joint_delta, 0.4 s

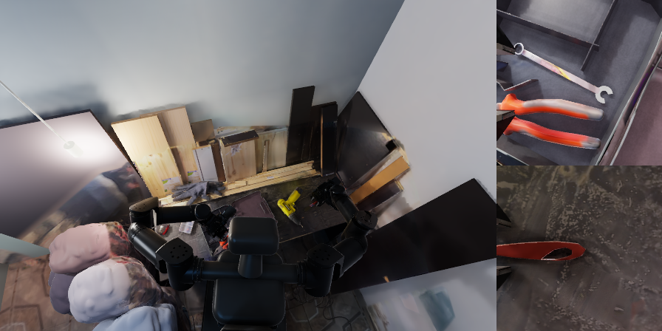R joints -50 -50 72 -57 -150 28 -60, 462 -399 14, 1 -1 -100, -79 -62 0, 38. L joints -58 54 -95 -122 128 49 67, 221 160 73, -1 1 -100, -58 -82 0, 54. Camera -95 18 1393, 50 0 -87, 3 -100 2

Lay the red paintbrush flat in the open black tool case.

R506497499494499493501501
